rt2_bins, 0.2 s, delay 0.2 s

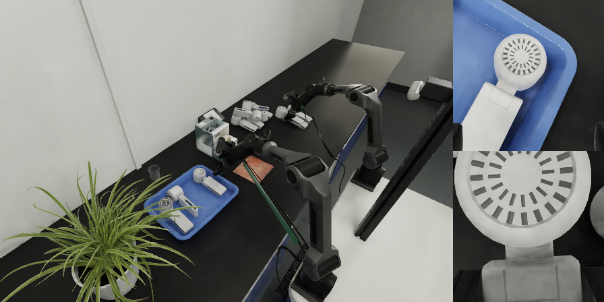R 479 -426 86, 49 0 -87, 1 -100 0, 44. L 502 164 130, 67 16 -72, 43 -88 21, 73. Camera 0 741 842, 48 -60 -64, -78 -62 0

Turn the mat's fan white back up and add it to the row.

0 128 128 128 128 128 128 255 129 130 127 127 127 131 64
